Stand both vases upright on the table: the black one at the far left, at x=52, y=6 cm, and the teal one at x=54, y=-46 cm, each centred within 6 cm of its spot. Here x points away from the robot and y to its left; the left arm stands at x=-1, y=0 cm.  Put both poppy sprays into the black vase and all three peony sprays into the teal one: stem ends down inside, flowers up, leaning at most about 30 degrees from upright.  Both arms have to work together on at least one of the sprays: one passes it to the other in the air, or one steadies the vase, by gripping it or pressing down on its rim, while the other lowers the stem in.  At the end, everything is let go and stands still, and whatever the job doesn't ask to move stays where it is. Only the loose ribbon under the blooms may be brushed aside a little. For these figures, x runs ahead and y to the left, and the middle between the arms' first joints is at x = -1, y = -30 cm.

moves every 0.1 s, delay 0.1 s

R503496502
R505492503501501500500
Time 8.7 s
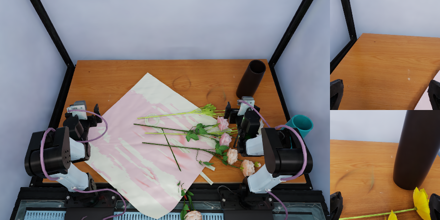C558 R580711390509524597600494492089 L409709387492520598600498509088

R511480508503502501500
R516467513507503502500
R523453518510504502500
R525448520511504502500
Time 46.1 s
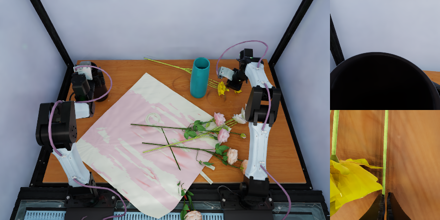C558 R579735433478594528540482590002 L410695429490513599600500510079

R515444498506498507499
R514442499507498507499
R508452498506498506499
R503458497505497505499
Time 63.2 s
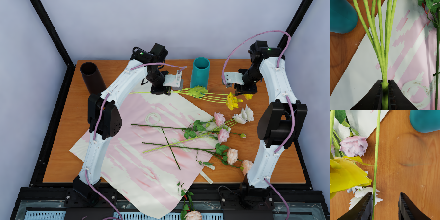C558 R573695394478596516500483599025 L502701396543590505485512402004

R510465492502505508500
R512457489503509512500
R512451486504511516500
R510449484505515520500
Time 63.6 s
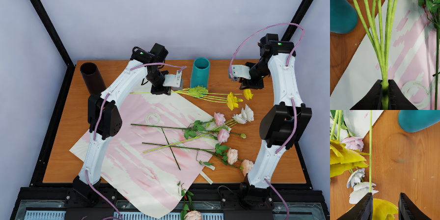C558 R576685395473594523506478597025 L502701396543590505485512402004

R507445484507518524500
R504441483509521528500 L499498499500499498497
R501436483512523531500 L498497500500498497497
R499431482514523534500 L494493500501495495497
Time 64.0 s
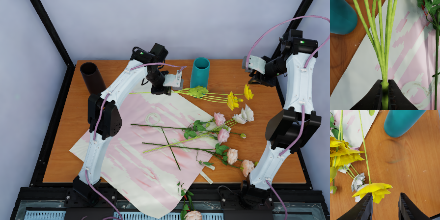C558 R581672392461585534527476593025 L502702396544590504485511402004

R498431481514523536500 L489485501502493492497
R498431480515520538500 L482472504504488487497
R498431479515518539500 L478458508507484483497
R496428474516514540500 L473450511509479478497
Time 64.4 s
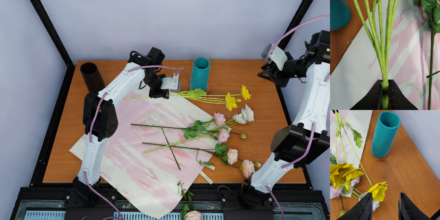C558 R584653386449566555555477580025 L499704394547588503490508401004

R494425469516511540500 L471447512509476475497
R492426465516507538500 L468446512509474473497
R490430463515504535500 L467445514510473472497
R490440466513501531500 L464445514510473471497
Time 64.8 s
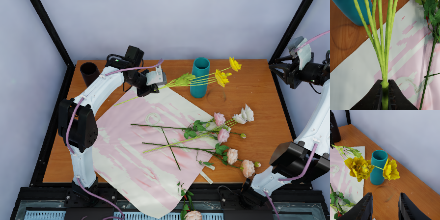C558 R585634377441538571573487567025 L488692394560578519515512402004

R490450469511499527500 L463444514510473471497
R492462477508497521500 L460443514511472472497
R494472483506497516500 L458442513511472473497
R496482490504497511500 L456442511511473475497
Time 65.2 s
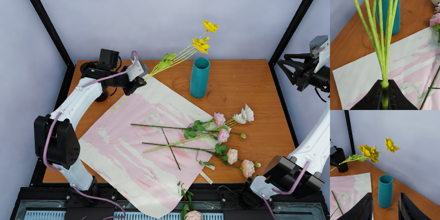C558 R583620368437516576577497564025 L475680396568560541544511411004

R498491495502497507500 L455441511512473476497
R499493496502498504500 L453441511513473477497
R500495497502498503500 L452444509514473479497
R500496498 L451444509516473481497
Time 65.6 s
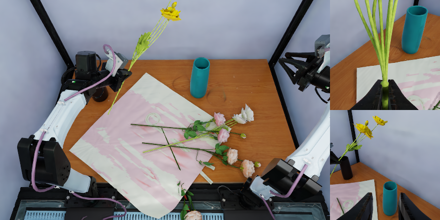C558 R582617367435511575575501566025 L460664398565540565570505428004

R500497498 L449443509518473484497
R500498499 L447442510520472487497
L445442510522471489497
R499499498 L443443509523470491497
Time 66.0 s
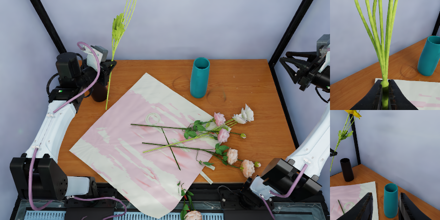C558 R583617367434509574575502566025 L449651399555524580582503443004

R499500498 L442443508524470492497
L441442507524469492497
L440441505525469492497
L442443506524470492497
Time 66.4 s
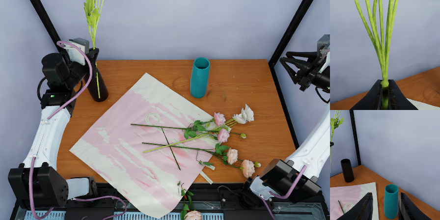C558 R582616366434508574575501567025 L435638401535505593593506464004

L443445506524471492497
L447450510523473493497
L451455516522474493497
L456462523520477494497
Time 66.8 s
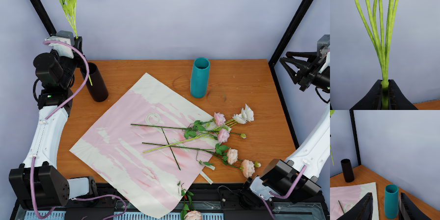C558 R582616366434508574575501567025 L423628404516489598599505485004

L461467526519479494497
L468471526517482495497
L473475525516485496497
L479477520514488497497
